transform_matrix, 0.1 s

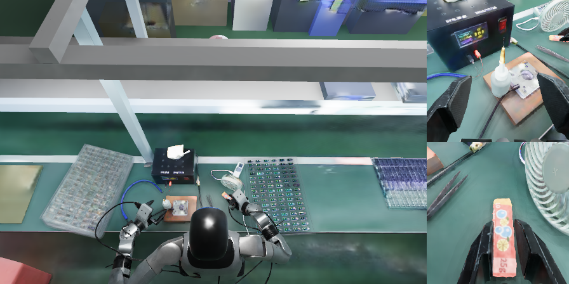R 256 -87 13, 55 65 -53, 73 -68 -8, 20. L 179 230 130, 74 -53 -41, -57 -82 1, 69. Camera -96 2 1186, 50 -1 -87, 0 -100 1
right matrix: 0.413 0.729 0.545 0.256 0.347 -0.680 0.646 -0.087 0.842 -0.077 -0.534 0.013; gripper: 0.020
left matrix: 0.342 -0.573 0.745 0.179 -0.227 -0.820 -0.526 0.230 0.912 0.011 -0.410 0.130; gripper: 0.069

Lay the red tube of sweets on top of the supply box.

right matrix: 0.413 0.729 0.545 0.256 0.348 -0.680 0.645 -0.087 0.841 -0.077 -0.535 0.013; gripper: 0.013
left matrix: 0.351 -0.567 0.745 0.179 -0.225 -0.823 -0.521 0.232 0.909 0.015 -0.416 0.130; gripper: 0.071
